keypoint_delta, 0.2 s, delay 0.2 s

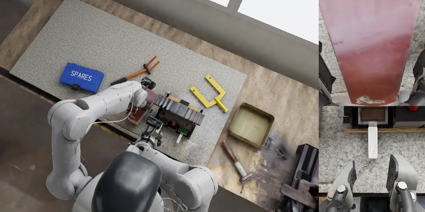R -21 1197 227, 29 77 57, 89 0 -45, 42. L -92 1214 381, 8 99 11, 82 0 -57, 109. Camera 1262, 0 96 29, 100 0 0

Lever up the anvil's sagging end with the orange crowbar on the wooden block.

L499487501504501498497500504
